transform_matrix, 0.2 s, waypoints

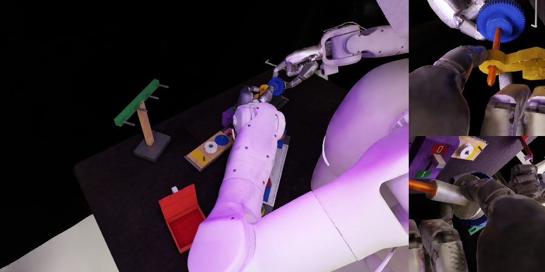R 410 -101 214, -3 57 -82, -100 6 7, 14, tips -53 -84 193, -47 -102 193, -28 -77 100, -9 -79 93, 10 -87 83. L 410 -2 240, 8 -97 -22, 83 19 -52, 25, tips -48 80 195, -49 115 197, -23 75 103, -3 77 97, 16 85 87. Camera 59 525 703, 52 -42 -75, -63 -78 -1
right matrix: -0.093 -0.995 -0.027 0.410 -0.821 0.061 0.568 -0.101 -0.563 0.075 -0.823 0.214; gripper: 0.014; thumb: -0.053 -0.084 0.193; index: -0.047 -0.102 0.193; middle: -0.028 -0.077 0.100; ring: -0.009 -0.079 0.093; little: 0.010 -0.087 0.083
left matrix: -0.550 0.831 0.083 0.410 0.143 0.192 -0.971 -0.002 -0.823 -0.522 -0.224 0.240; gripper: 0.025; thumb: -0.048 0.080 0.195; index: -0.049 0.115 0.197; middle: -0.023 0.075 0.103; ring: -0.003 0.077 0.097; little: 0.016 0.085 0.087

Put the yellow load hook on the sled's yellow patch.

right matrix: -0.094 -0.995 -0.025 0.410 -0.821 0.063 0.568 -0.101 -0.564 0.074 -0.823 0.214; gripper: 0.000
left matrix: -0.550 0.831 0.080 0.409 0.144 0.188 -0.972 0.009 -0.823 -0.523 -0.223 0.245; gripper: 0.000
